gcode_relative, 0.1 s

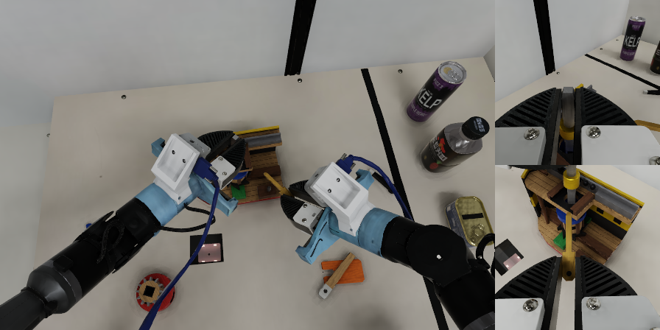R 286 -133 156, 56 53 -64, 69 -73 0, 12. L 378 -42 194, 66 -70 -27, -73 -68 0, 12. Camera 121 -39 710, 38 -4 -92, -11 -99 0

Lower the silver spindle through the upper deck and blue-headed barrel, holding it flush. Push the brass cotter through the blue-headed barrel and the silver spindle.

T1 G91 G1 X0.0 Y0.0 Z0.0 A0.0 B0.0 C0.0 S0.0
T2 G91 G1 X-0.5 Y-0.6 Z0.5 A0.0 B0.0 C0.0 S0.0
